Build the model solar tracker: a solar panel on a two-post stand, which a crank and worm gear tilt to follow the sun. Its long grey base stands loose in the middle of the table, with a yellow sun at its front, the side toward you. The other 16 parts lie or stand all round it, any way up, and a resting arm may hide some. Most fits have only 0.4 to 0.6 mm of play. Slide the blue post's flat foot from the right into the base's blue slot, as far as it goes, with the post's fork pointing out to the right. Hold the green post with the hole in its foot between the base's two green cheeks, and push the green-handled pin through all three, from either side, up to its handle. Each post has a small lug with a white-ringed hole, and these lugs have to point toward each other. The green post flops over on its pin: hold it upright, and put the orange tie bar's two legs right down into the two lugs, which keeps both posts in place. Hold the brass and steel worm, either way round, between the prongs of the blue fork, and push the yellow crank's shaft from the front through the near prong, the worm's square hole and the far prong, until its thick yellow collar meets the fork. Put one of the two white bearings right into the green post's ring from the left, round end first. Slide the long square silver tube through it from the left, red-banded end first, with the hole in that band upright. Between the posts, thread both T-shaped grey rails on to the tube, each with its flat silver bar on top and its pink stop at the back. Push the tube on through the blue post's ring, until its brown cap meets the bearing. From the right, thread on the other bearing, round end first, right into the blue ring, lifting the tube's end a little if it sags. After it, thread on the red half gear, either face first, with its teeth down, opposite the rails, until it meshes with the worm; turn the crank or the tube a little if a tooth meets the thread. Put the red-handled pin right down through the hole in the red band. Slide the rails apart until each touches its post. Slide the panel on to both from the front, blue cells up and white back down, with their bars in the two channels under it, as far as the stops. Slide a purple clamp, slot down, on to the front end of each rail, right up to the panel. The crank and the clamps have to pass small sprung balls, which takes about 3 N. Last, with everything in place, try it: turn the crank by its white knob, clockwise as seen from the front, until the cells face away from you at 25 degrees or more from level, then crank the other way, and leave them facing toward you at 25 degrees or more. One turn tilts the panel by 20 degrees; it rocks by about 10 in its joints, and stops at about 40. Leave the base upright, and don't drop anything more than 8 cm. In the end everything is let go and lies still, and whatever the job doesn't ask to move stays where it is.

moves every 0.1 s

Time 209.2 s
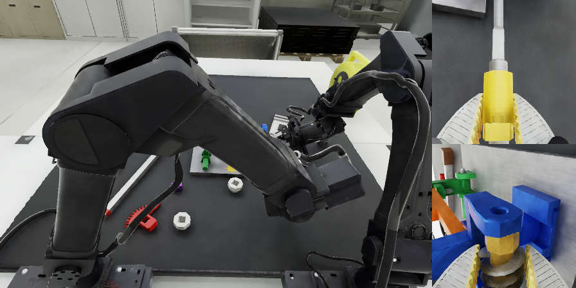C541 R544614380413550502550587498027 L549612337523572565596471499018

L489510515506499505490
L489509513505499506490
L489508511505498506490
L490506511505498505490
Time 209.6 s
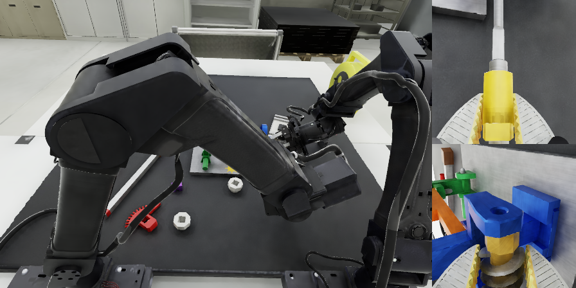C541 R544614380413550502550587498027 L548613338523572566596471498018

L490506511505498505490
L490506511505498505490
L491505510505498504490
L494502507504498503490
